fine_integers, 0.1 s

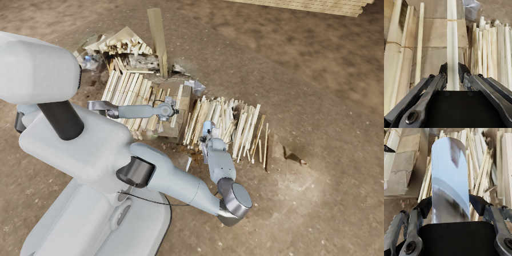R 461 -297 173, 51 28 -81, 32 -94 -12, 81. L 579 5 153, 56 10 -82, 27 -96 6, 21. Camera -112 -439 1290, 46 21 -86, 41 -91 0
46125,-29736,17304,-27734,-4100,-8383,8144,57931,490,15323,-29460,-4302,-9332,2139

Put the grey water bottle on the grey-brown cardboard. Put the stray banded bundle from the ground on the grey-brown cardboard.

46385,-29188,17386,-27714,-3937,-8337,4132,57488,-345,13274,-29442,-4226,-9284,0
